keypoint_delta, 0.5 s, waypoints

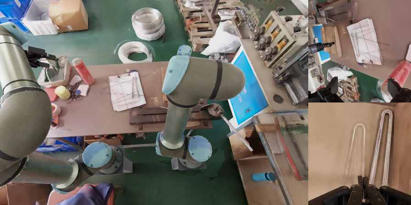R 156 900 633, -5 100 0, -99 -5 -11, 3. L -508 554 518, 64 70 30, -75 66 7, 88. Camera 935, 0 89 46, 100 0 0

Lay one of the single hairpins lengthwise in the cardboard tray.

R500509500515500501485499498 L500500500
